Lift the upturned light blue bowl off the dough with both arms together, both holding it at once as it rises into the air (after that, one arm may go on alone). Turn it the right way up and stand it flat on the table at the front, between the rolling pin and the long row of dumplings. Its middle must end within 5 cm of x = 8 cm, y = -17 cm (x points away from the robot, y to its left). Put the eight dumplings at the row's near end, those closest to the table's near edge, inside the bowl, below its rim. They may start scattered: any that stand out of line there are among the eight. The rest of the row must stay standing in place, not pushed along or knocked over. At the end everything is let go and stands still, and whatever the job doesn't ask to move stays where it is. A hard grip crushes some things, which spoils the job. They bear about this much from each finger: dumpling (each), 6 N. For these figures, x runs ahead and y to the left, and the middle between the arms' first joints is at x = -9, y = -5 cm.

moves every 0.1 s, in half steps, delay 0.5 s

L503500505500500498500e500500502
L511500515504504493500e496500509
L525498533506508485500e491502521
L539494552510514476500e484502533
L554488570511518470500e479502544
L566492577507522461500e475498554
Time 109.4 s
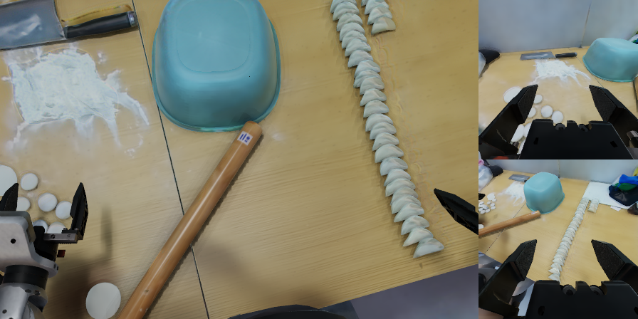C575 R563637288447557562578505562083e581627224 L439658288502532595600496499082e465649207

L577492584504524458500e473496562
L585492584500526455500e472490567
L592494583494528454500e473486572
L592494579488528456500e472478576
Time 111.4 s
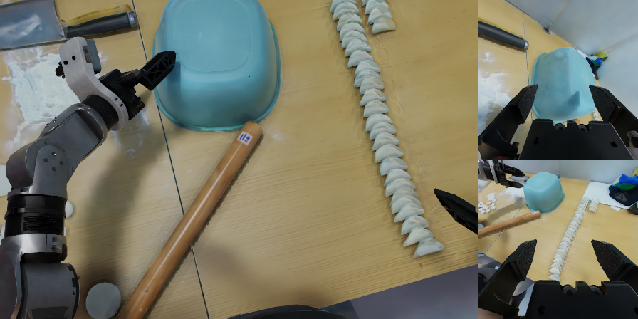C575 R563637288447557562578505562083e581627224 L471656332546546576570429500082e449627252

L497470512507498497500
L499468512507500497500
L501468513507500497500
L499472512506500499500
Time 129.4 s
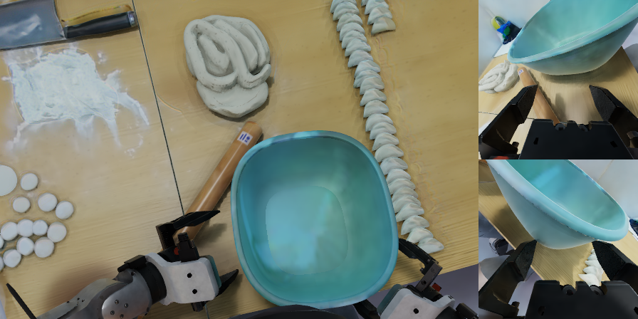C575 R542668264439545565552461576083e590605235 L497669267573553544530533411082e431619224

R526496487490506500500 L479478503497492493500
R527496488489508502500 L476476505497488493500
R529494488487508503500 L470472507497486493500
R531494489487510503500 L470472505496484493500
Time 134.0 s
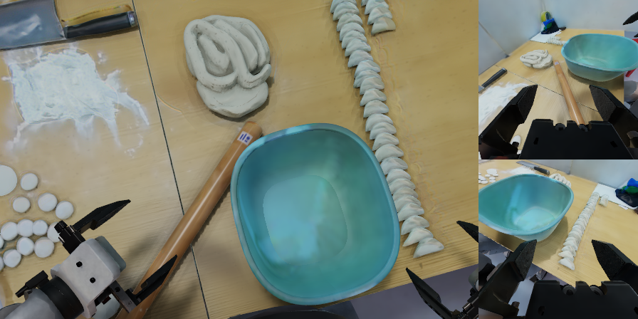C575 R560656267446548569574488566083e589595243 L477647270564546562566509425082e430595212

R520552484478536507500e502524476
R509528490487518503500e500510490
R500508498496506501500
R498500501
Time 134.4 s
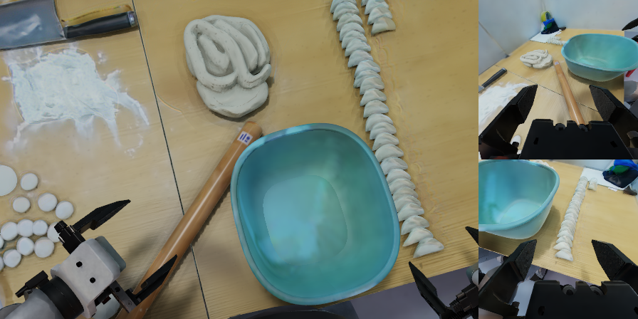C575 R565664268463553576587491549083e590598238 L477647270564546562566509425082e430595212

hold
hold
hold
hold
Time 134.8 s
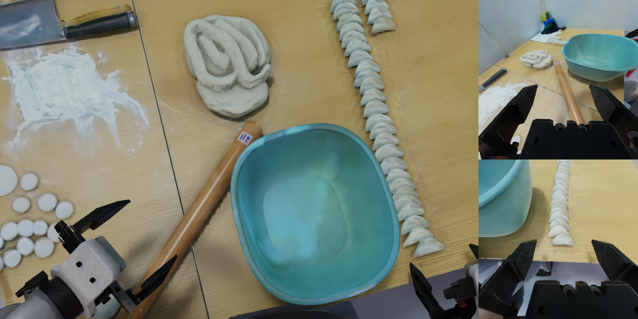C575 R569672266476561576595499531083e590602234 L477647270564546562566509425082e430595212

hold
R499502504500500500493
R499506506500500500493
R499510504
R499512504
R501510502
R501510502498500500493
R502510500498500500493
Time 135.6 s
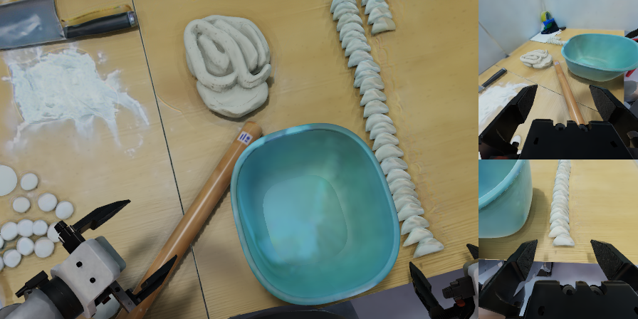C575 R568672266476561576595499530079e590602234 L477647270564546562566509425082e430595212

R501512502
R501512502
R501510502
R501510502499500498494
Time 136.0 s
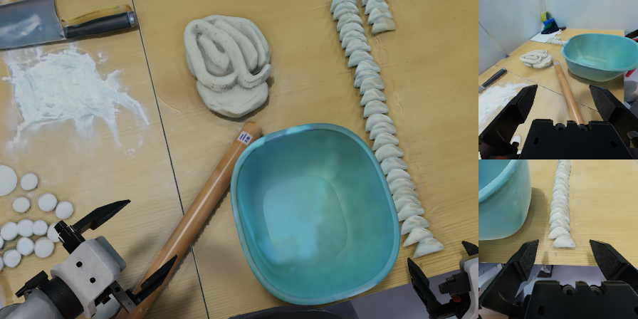C575 R568673267476560576595499530075e590604234 L477647270564546562566509425082e430595212

R501510502500500498494
R501512502
R501512502
R501510502
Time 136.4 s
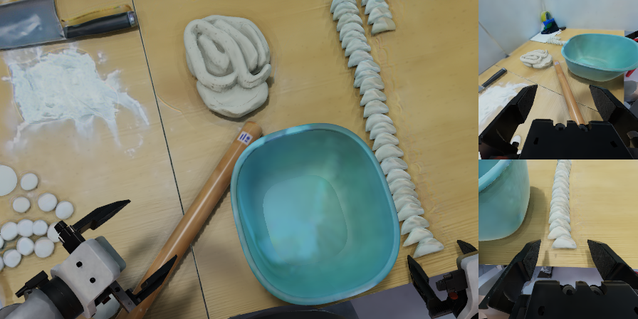C575 R567675268476561576595500530070e590605233 L477647270564546562566509425082e430595212

R501510502
R501510502
R502508500
R502510500
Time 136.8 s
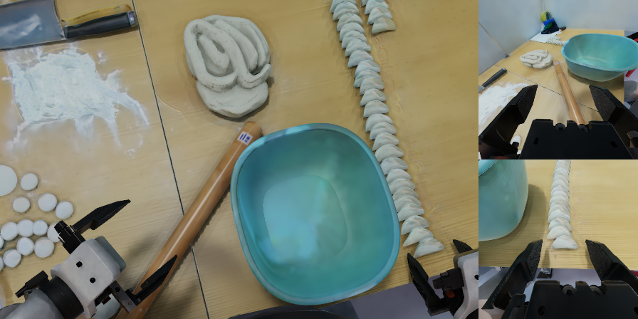C575 R567677269477560576596500529065e590607233 L477647270564546562566509425082e430595212

R502510499
R502508500
R504508499
R502510500
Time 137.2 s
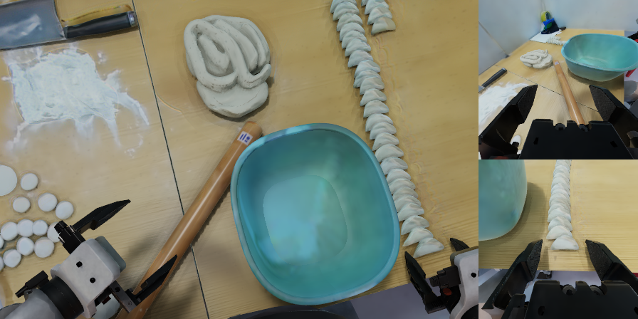C575 R567678269477560576596499529065e590608233 L477647270564546562566509425082e430595212

R502510499
R502510499
R502510500
R502508500
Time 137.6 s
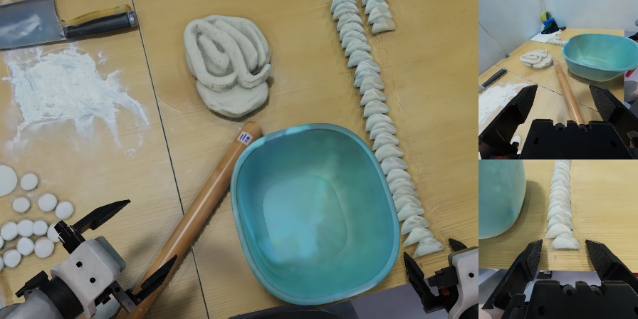C575 R567679269477560576596500529065e589609232 L477647270564546562566509425082e430595212

R504508499
R504508499
R502508500
R500500500500500500500
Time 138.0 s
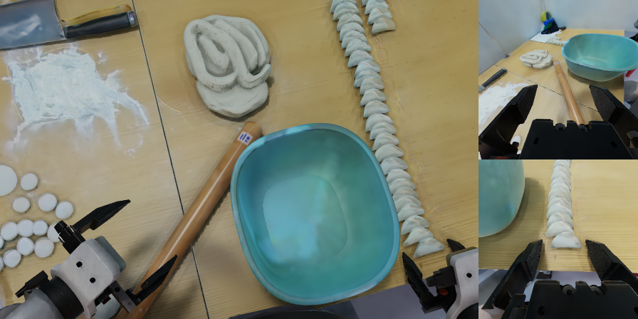C575 R567681269477560576596500529065e589610232 L477647270564546562566509425082e430595212

R500500500
R500498500
hold
hold
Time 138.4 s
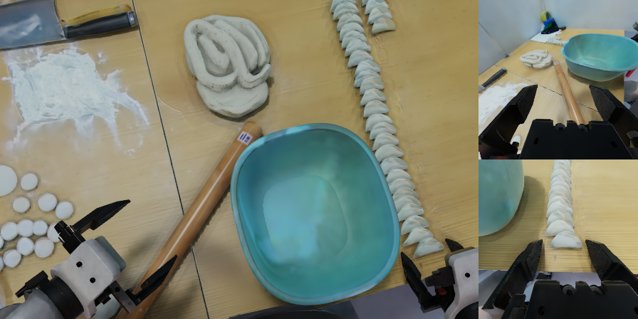C575 R567681269476560577596500530065e589611231 L477647270564546562566509425082e430595212

hold
R504500499
hold
hold
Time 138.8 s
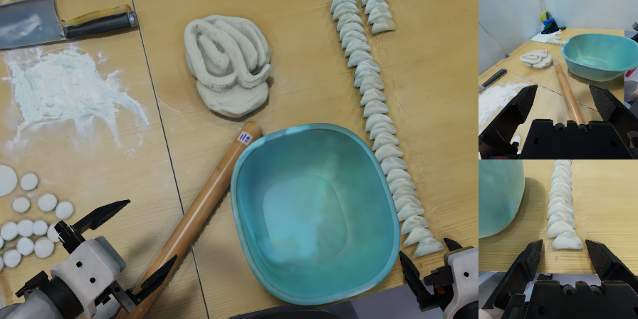C575 R566681269476560577596500529065e589611231 L477647270564546562566509425082e430595212

hold
hold
R504500501502496499500
R506500501502494499500
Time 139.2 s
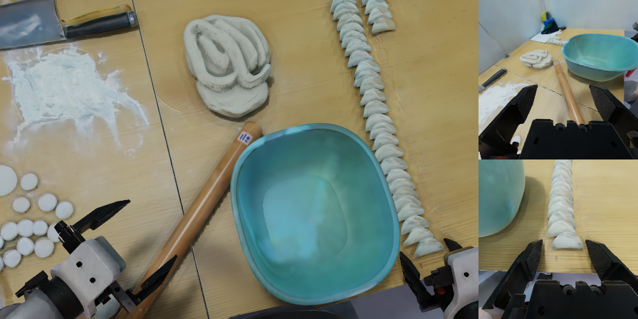C575 R567681269476560576596500530065e589611231 L477647270564546562566509425082e430595212

R506500501502494499479
R501500502500498498479
R501500502500500498488
hold
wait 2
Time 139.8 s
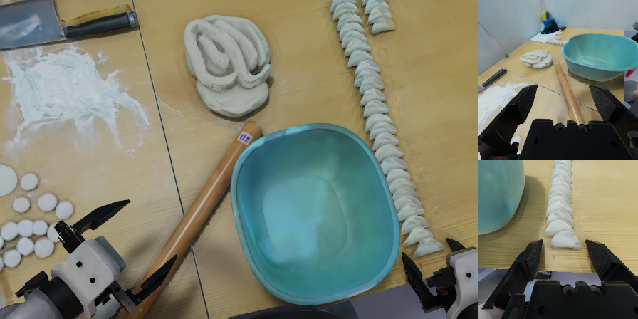C575 R567681269474560576595499532056e589611231 L477647270564546562566509425082e430595212

R500492498
R501482494
R499456496
R493434504
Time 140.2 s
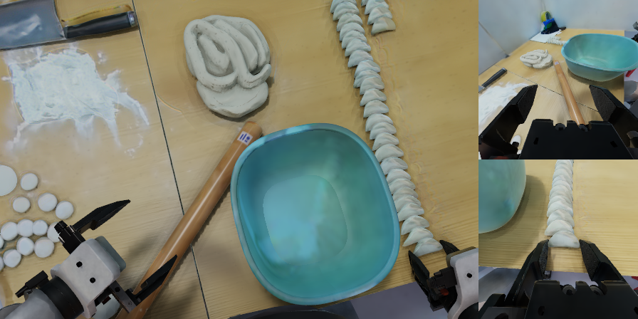C575 R567681269474560576595499533045e589610232 L477647270564546562566509425082e430595212

R477412536510498511500
R463400561516498518500
R470428550515498516500
R484464525508502510500
R494490507503504507500
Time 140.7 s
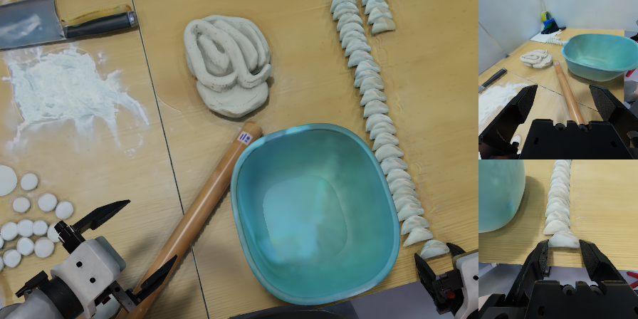C575 R569678268476562575595497532045e590607233 L477647270564546562566509425082e430595212

R497496503
hold
hold
hold
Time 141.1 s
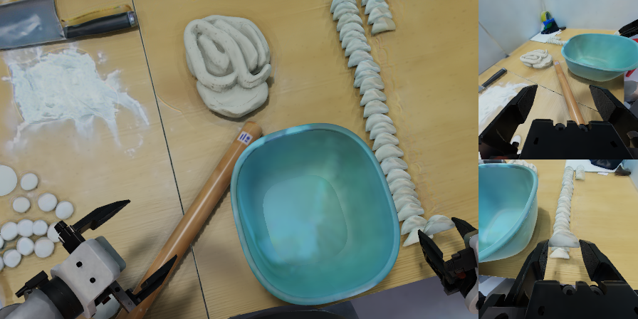C575 R565664275471555578594501535045e589597241 L477647270564546562566509425082e430595212

hold
hold
hold
R489478512503496503500
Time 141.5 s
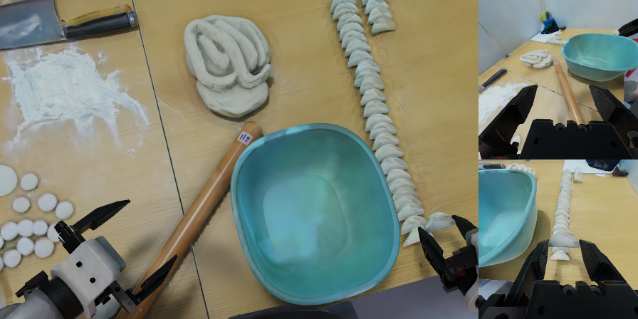C575 R565664276472555579594501533045e589597241 L477647270564546562566509425082e430595212

R480456524507494506500
R447438535510488509500
R419432539512484509500
R420454525508482508500
R440478509503486505500
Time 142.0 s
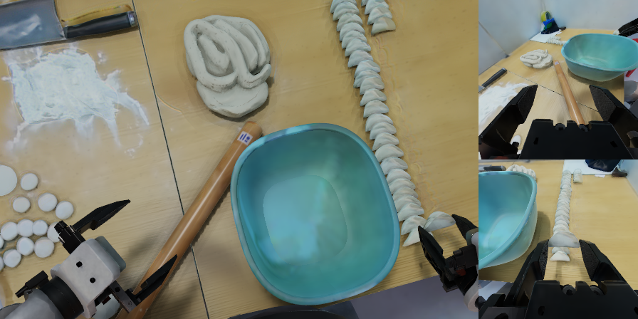C575 R565663276471554579594502533045e589597242 L477647270564546562566509425082e430595212

R458496503500492502500
R461500501500492500500
R461500501500490498500
R461500501500490498500
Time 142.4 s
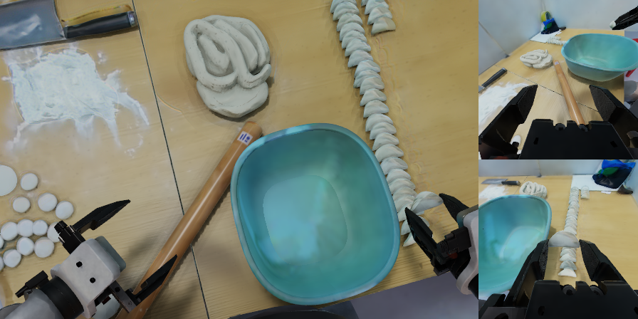C575 R554653282462549578591504542045e586592249 L477647270564546562566509425082e430595212

R461500501500490500500
R461500501500490500500
R471500501
R473504500498494500500
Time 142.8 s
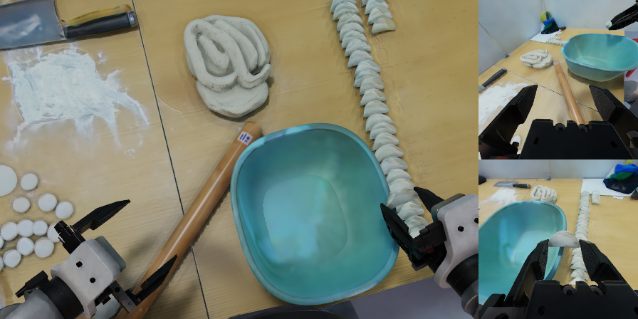C575 R548653282459549577589504545045e586591250 L477647270564546562566509425082e430595212

R471510499496492499500
R467514501496490499500
R465514500496490499500
R466516498495490497500
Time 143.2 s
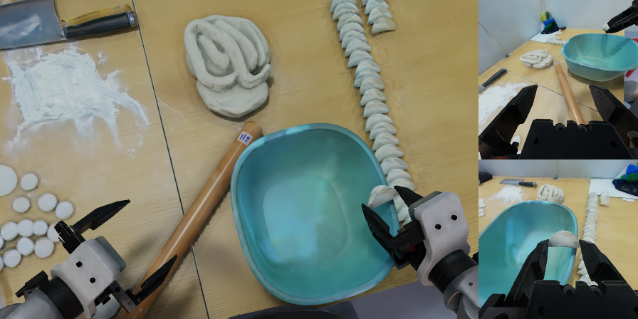C575 R542653282455550574586504550045e586592250 L477648270564546562566509425082e430595212

R466514498495490497500
R466516498495488497500
R466514498494488499500
R476510498496492499500
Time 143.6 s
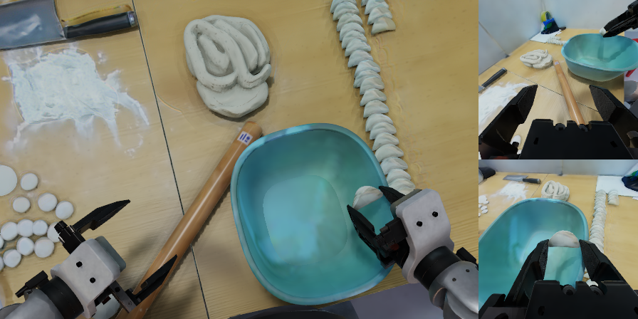C575 R538655282453552571585505553045e587595248 L477648270564546562566509425082e430595212

R478512497496492499500
R478516499497492497500
R474520498495490497500
R476526497493490496500
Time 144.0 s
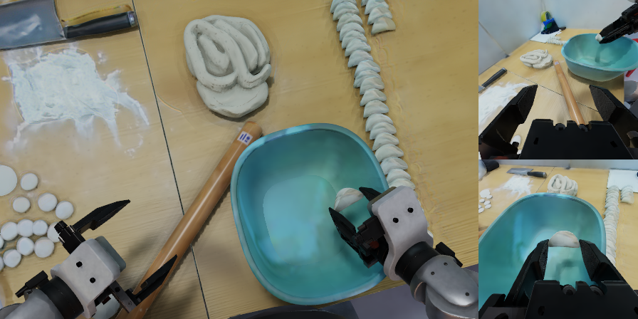C575 R532658282450555566582506557045e589600246 L477648270564546562566509425082e430595212

R476526497491490496500
R476526497493490496500
R476526497493490496500
R478524497493492496500
